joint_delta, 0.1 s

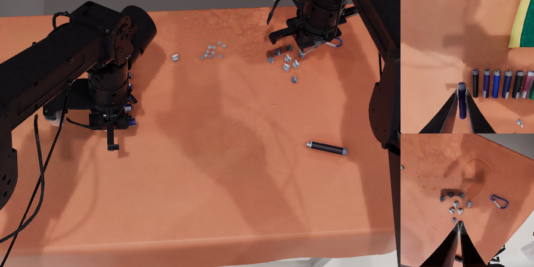R joints 10 141 129 -73 -4 -11, 487 -219 61, 2 5 -100, 34 -94 -4, 2. L joints -28 125 100 -68 -7 -123, 362 127 49, -5 14 -99, 100 6 -4, 12. Camera -31 -9 850, 42 -2 -91, -4 -100 0

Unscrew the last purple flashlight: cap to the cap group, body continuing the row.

R493539561453524592498 L500496493496470491488
